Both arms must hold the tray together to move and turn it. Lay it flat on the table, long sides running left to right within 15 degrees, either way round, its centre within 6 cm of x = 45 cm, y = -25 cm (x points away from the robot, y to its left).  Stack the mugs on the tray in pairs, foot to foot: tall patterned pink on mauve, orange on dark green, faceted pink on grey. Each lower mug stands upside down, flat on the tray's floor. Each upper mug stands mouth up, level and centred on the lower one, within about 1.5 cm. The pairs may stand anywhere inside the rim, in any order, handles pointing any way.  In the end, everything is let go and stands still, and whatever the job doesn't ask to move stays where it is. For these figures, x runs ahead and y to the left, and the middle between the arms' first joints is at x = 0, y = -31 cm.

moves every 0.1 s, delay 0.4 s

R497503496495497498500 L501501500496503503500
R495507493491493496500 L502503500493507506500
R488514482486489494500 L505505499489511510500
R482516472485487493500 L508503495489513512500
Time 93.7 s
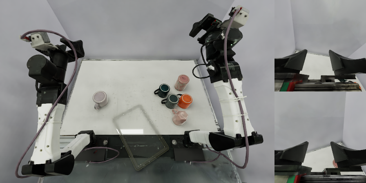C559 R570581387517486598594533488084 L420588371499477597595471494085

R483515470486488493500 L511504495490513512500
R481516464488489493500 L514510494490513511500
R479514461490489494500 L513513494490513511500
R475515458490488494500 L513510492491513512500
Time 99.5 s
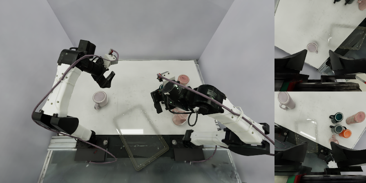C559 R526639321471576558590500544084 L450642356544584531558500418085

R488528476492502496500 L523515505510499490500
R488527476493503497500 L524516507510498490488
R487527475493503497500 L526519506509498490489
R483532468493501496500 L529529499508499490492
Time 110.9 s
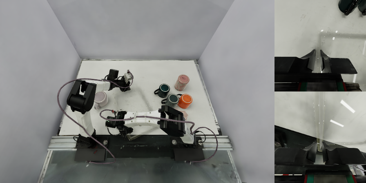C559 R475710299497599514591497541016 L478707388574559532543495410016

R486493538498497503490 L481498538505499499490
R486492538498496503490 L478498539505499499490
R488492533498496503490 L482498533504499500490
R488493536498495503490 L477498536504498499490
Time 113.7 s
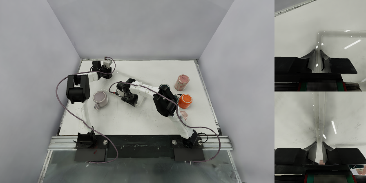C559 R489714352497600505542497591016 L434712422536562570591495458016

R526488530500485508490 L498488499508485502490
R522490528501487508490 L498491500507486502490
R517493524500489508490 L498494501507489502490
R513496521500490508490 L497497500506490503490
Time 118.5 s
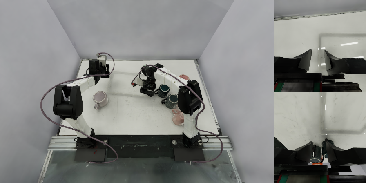C559 R519695364480598500511503599051 L431688406513557581599500485046

R531481490503495508508 L489511443491504502500
R526483493503496508500 L491511451491504502500
R526483493504496508522 L491510451492505502500
R528486491503495508522 L491513450492505502500
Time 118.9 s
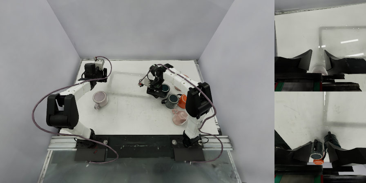C559 R529691361475597499510504599062 L428684394514558580598500483046

R533487489502495508516 L490517441490505501500
R528487492502496507500 L492517449490504501500
R527488491502495508500 L493515450491505501500
R527491489501494508500 L494519449490506501500
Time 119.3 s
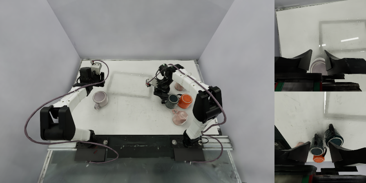C559 R539689359470596500509503600083 L426682382515559579598501480046

R531492487500494509500 L493523441488506501500
R526492489501495507500 L495521450489505501500
R521493490501494508500 L497521454489506501500
R515494490501494508500 L499525457488506500500
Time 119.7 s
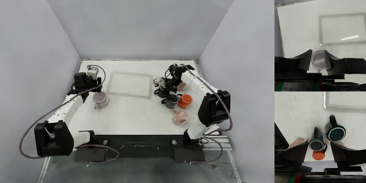C559 R549687358465594502508501600084 L423680370516560578598502479046

R515495491501494508500 L498528457487506500500
R514495492501496508500 L499526460488505500500
R509495492501496507500 L501523467490505500500
R505496492501496507500 L502524471490505499500
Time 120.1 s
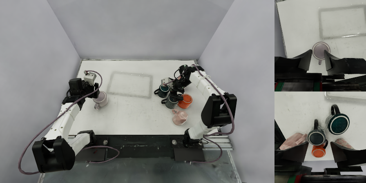C559 R558687356461592501506501600084 L421679360517562577597503476046

R502497493501496507500 L502526474489505499500
R502498493500496507500 L501526475489505499500
R501499494500497507500 L502526476490505499500
R501500494500497508500 L502525476490505499500
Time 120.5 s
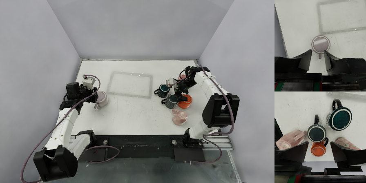C559 R563688356457590501504501600084 L420680353518564575596504474046

R501501494499497508500 L502524477491505499500
R500500494499498507500 L503522480491504499500
R498500494499498505500 L503521482491504498500
R495500494498499504500 L504520485492503498500
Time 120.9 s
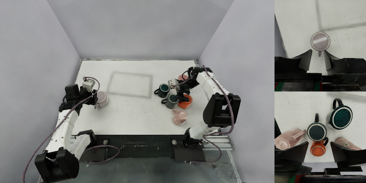C559 R565688356454589501502499600084 L419683350519566573596503472046

R495500494497499504500 L504519486492503498500
R495499495498499504500 L504519486492503498500
R495498495498499504500 L504518487492503498500
R496499495498500503500 L503517488493502498500
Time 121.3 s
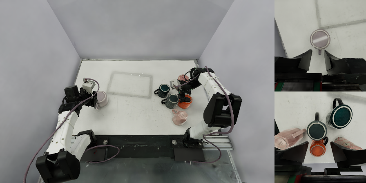C559 R566689355452588502500498600084 L419683348520567572595503470046

R498499496498500502500 L502511492495501499500
R499500498 L501506495
L500502499
L500500500
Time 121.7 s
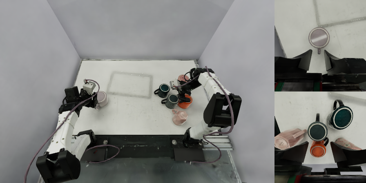C559 R565688355450587501500499600084 L420686346522569569595502468046

hold
hold
hold
R502509500 L499510501
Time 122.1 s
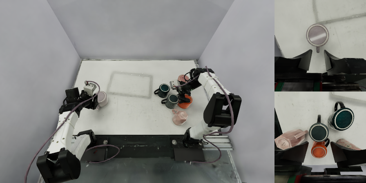C559 R565689354449586499500500600084 L420688345523571567595500467046

R502519499 L498521501500499500500
R502528499 L497534502501498500500
R501530502 L497535506502498500500
R501522508504500500500 L496524510505498501500
R501517510505500499500 L496515515507498501500
R500514508504500499500 L496510516508498502500
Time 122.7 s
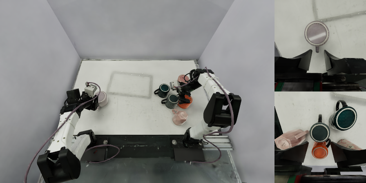C559 R565692352449586497500503600084 L420694343523573564595498468046

R500512508504500499500 L496510515507498501500
R500509507503500500500 L496506513506498501500
R498507506503500500500 L496504513506498501500
R497505506 L497502512506498501500
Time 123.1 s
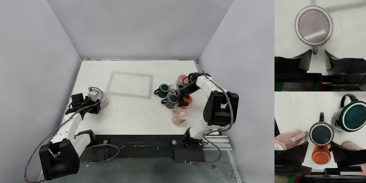C559 R565698352449586497500503600084 L420705342523574563595497468046

R496505505 L497503511505498501500
R495504505 L498504509504498501500
R495504504 L498501509504498501500
R494503504 L497502508504498501500
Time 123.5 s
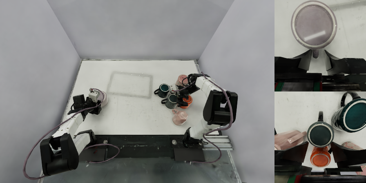C559 R565700352449586498500502600084 L420709343523573564595498468046

R491503503 L497502508504498501500
R490502503 L497503507503498500500
R491502503 L497500507503498500500
R493501504 L497497508503498501500
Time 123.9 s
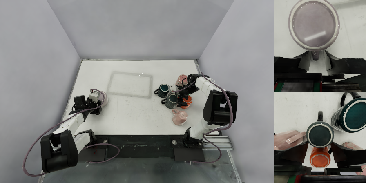C559 R565701353449586499500501600084 L420711344523573565595499468046

R495500504 L498495508504498501500
R495500503 L498496507503498500500
R495500503 L498496506503498500500
R496500502 L498497505
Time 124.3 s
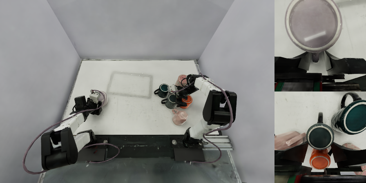C559 R564701353449586499500501600084 L420713344523573564595499468046

R498500502 L499498503
R499499502 L499499502
R500498501
R500498501
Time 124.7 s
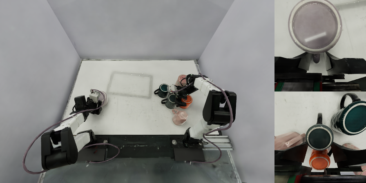C559 R563702353449586499500501600084 L420712345523571566595499468046

hold
hold
hold
hold
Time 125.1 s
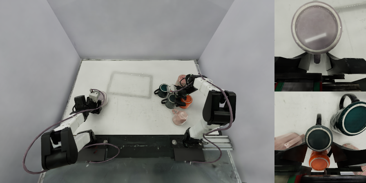C559 R563702353449586500501501600084 L419711346522571567595499469046

hold
hold
hold
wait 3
R500500500500499500480 L500500499500500500460
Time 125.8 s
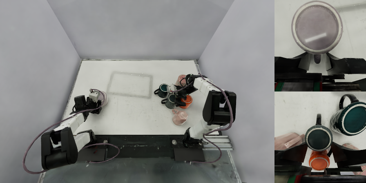C559 R563702353449586500501500600084 L419711346522571567595500470046

R500500500500500500480 L500500499500500500460
R500500500500500500484 L500500499500500500465
R500500500500500500484 L502501498499500499484
R500500500500500500484 L502500499499500499484
L502500498499500499484
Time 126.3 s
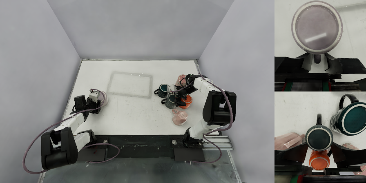C559 R563702353449586500501500600081 L419711346521571567595501470016

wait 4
R500485500 L501487499
R500471500 L501474499
R499448499 L505453503
R498427501 L508434512
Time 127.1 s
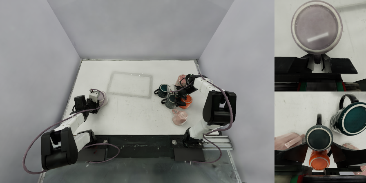C559 R563702353449586500501500600081 L419711346521571567595500470017

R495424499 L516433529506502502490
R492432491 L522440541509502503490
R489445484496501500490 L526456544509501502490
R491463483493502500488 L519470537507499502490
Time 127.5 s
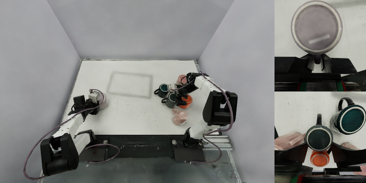C559 R563692355449586501501500600081 L421706341522577560596495472017

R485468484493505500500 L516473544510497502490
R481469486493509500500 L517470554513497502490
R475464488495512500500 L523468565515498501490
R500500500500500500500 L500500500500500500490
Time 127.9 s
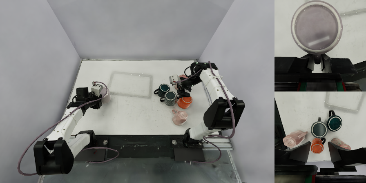C559 R560673355449586504499495600064 L429697346524579557594495467017

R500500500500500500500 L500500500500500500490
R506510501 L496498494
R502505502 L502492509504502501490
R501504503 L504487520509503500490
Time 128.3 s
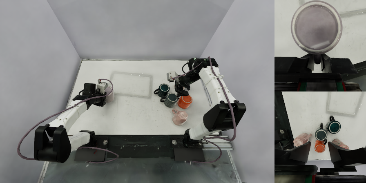C559 R553664352448586504502496600064 L434699351523583551594494468017

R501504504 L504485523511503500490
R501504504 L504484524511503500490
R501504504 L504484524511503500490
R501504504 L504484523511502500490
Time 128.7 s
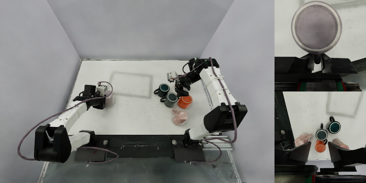C559 R555665352448585504503497600064 L432702343521587544595492471017

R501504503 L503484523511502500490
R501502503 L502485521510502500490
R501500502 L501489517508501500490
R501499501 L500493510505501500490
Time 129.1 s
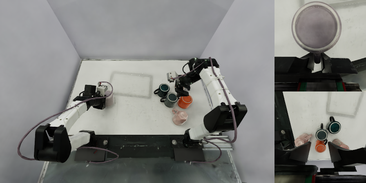C559 R555666352448586503503498600064 L432702344521587545595492470017

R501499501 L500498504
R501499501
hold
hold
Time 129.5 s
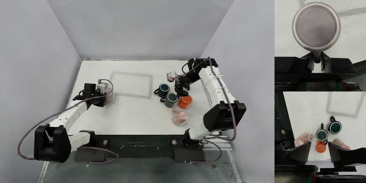C559 R555667352448586502503499600064 L433699349522582552595494469017

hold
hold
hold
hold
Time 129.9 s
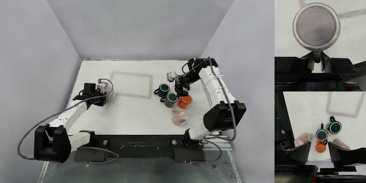C559 R555666352448586502503499600064 L433698349522582552595495468017

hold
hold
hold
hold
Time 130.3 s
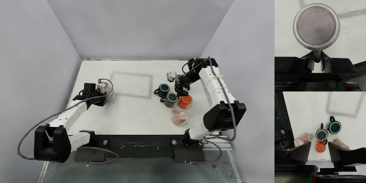C559 R555666352449586502502499600064 L433698349522582552595495468017

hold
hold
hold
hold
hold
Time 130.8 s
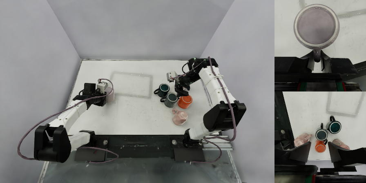C559 R555666352449586502502499600064 L433698349522582552595495468017

R504510502500498500500 L500486499
R507520504500496500500 L500472499
R514533508499494500520 L502463502503500500490
R519545510498493500520 L504460504506500499490
R519542510497495501515 L503470500506500499490
R517536508499495501500 L507483510507500499490
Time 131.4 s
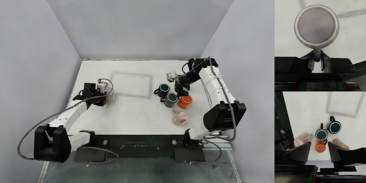C559 R555667353449586502500497600064 L433696349522583551595494468017

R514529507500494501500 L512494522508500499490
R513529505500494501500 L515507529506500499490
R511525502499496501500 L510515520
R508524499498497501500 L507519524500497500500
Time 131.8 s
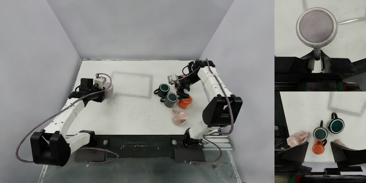C559 R560677356449586498495500600084 L434683355524576561594497467017

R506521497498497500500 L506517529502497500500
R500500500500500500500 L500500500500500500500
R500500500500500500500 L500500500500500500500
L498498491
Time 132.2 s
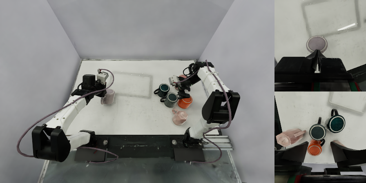C559 R563683358448586496490498599084 L438683364527570566593498464000

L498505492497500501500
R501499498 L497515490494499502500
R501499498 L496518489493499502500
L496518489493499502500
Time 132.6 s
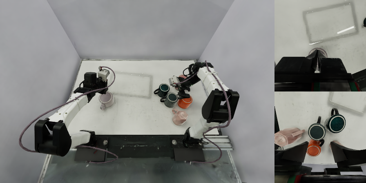C559 R563684359449586497488497599084 L440679369529564571593498463000

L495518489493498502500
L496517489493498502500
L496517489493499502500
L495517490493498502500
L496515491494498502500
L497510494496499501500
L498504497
